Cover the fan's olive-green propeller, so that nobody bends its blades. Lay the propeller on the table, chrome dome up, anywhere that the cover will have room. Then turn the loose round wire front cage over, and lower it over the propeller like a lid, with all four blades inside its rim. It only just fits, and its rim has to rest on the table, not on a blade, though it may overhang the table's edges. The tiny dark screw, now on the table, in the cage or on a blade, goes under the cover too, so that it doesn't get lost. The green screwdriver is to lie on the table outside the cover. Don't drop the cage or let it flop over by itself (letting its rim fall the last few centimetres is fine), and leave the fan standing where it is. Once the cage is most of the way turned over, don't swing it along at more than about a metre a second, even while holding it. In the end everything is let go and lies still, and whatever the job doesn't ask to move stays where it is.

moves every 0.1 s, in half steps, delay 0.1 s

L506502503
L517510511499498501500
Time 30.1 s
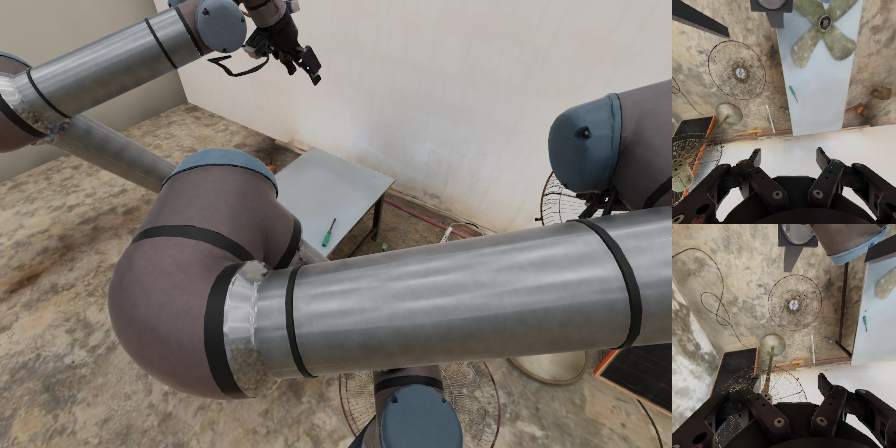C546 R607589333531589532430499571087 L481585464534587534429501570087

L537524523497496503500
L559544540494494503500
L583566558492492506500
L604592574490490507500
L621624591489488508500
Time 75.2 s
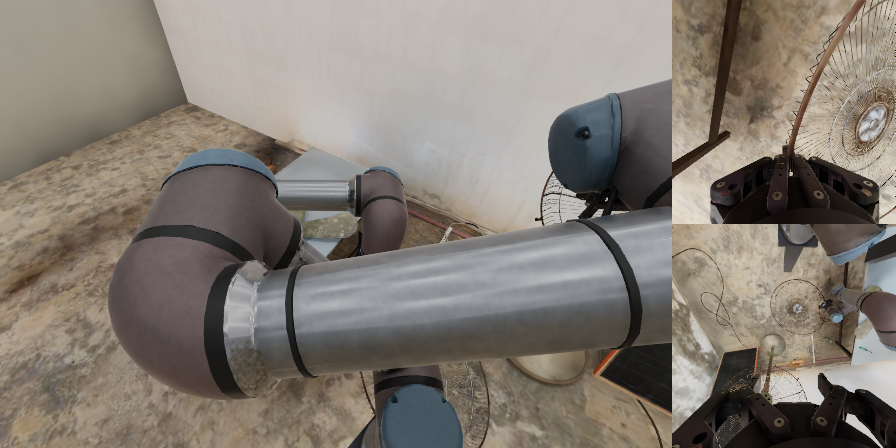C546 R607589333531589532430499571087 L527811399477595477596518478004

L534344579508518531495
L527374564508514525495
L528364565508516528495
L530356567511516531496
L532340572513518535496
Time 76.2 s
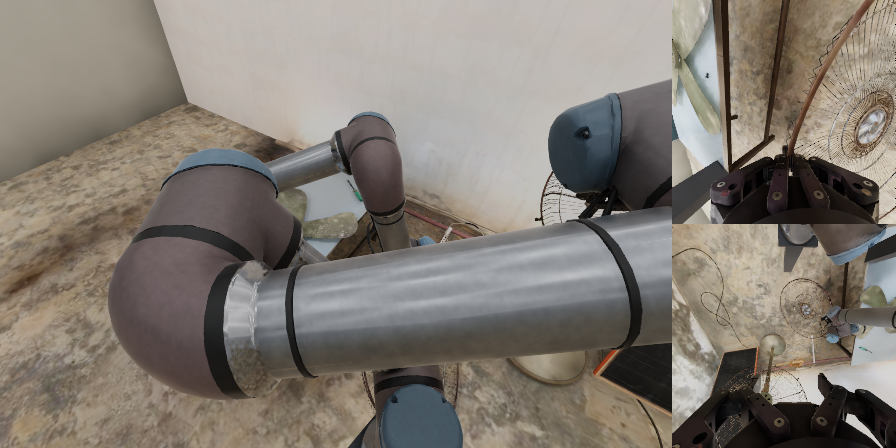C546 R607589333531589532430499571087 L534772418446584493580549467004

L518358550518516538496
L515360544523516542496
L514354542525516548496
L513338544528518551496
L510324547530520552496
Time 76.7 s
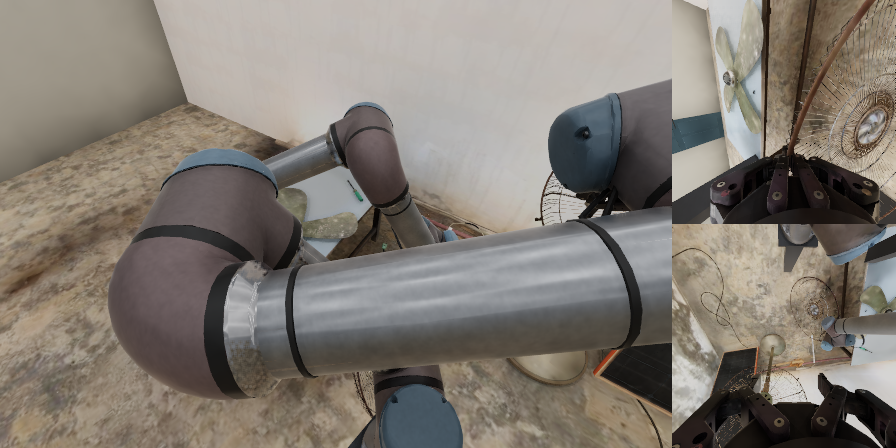C546 R607589333531589532430499571087 L537748427427568507562571467004

L507358535523516540496
L504366533518514530496
L504374530513514521496
L503372531511514517496
L501366533510514516496
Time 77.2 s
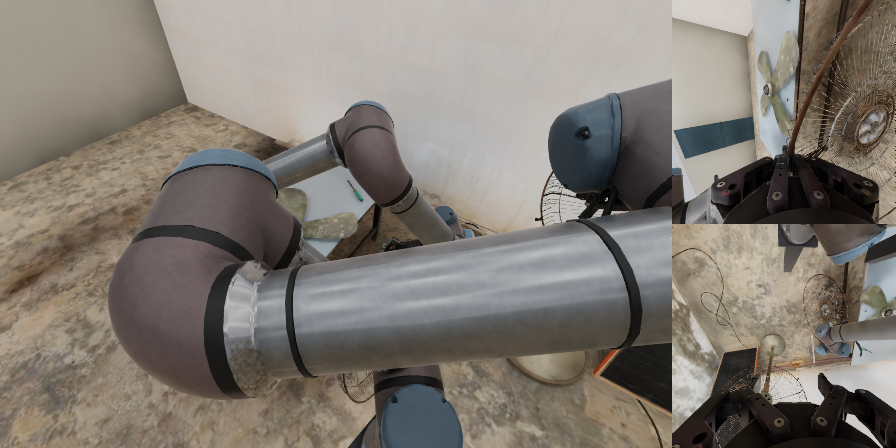C546 R607589333531589532430499571087 L537727432416550521544585472004

L501396527508512511496
L501426518507508507496
L501456510504504504496
L501474504
L501486501
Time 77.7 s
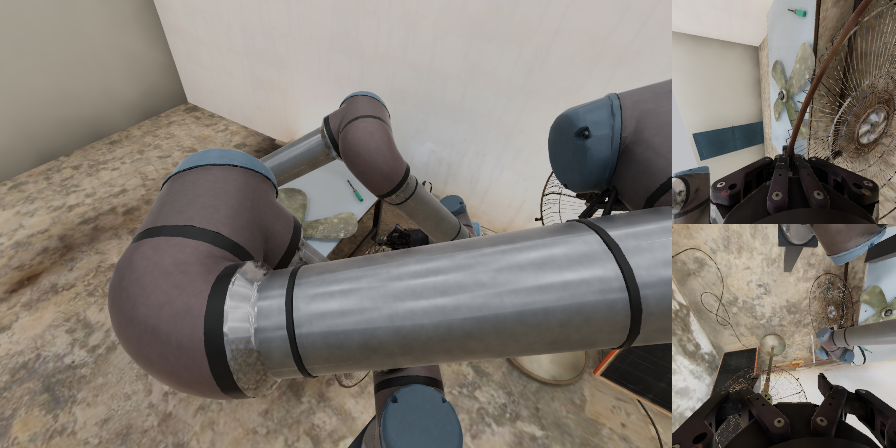C546 R607589333531589532430499571087 L537714436414544527537589473004

L501490501
L501492501
L501494501
L501494501
L501494501
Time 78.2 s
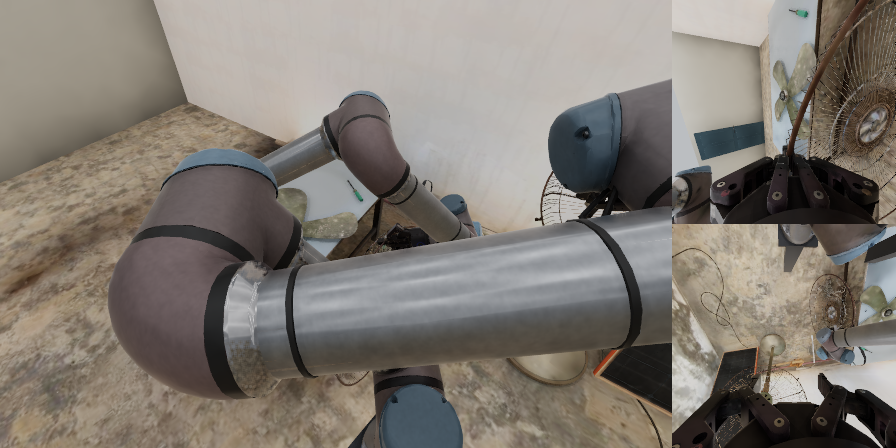C546 R607589333531589532430499571087 L537713436414544527537589473004

L501496501
hold
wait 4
L497480506501502501496
L499458513501506501496
L497438520501508501496
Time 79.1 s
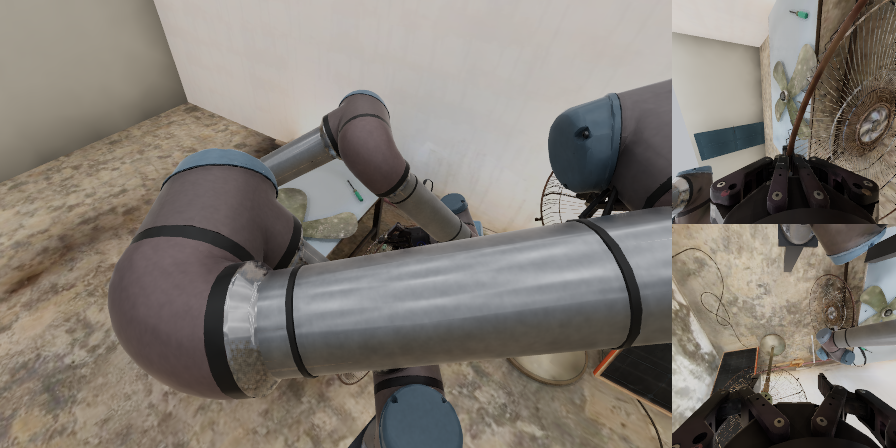C546 R607589333531589532430499571087 L538712436414544528537589473004

L496424524501508501496
L496394535500512503496
L496370547501514501496
L496348558501516501496
L496334566500518500496
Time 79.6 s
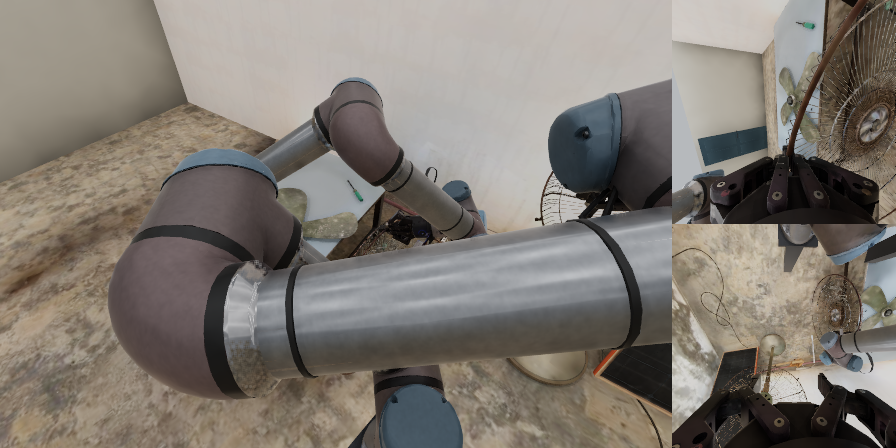C546 R607589333531589532430499571087 L538699441416543532535589472004

L494328574500518500496
L494368557499514501496
L494366559499514501496
L494364562499514501496
L494352571500516500496
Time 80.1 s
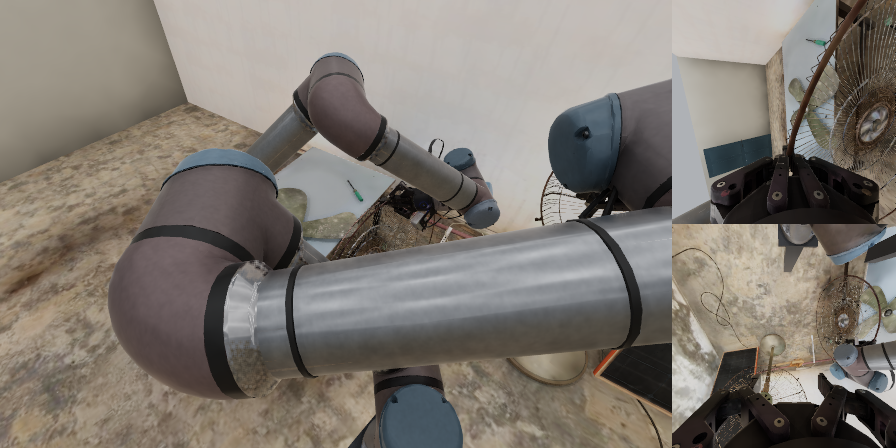C546 R607589333531589532430499571087 L537676450419543539532590469004

L494340579500516500496
L494334585500518500496
L494372565500514500496
L494370568500514500496
L493368572500514500496
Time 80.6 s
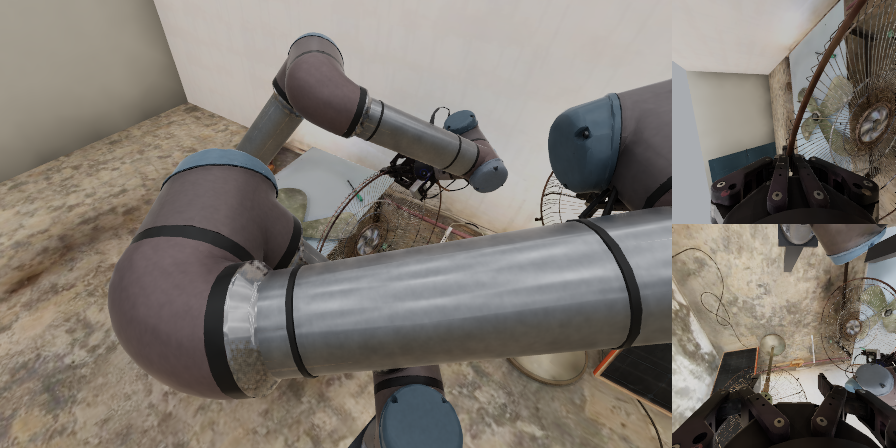C546 R607589333531589532430499571087 L536653461422543546530589467004

L493356581500514500496
L490344589500516500496
L493378569500512500496
L491374574500512500496
L491372576500512500496
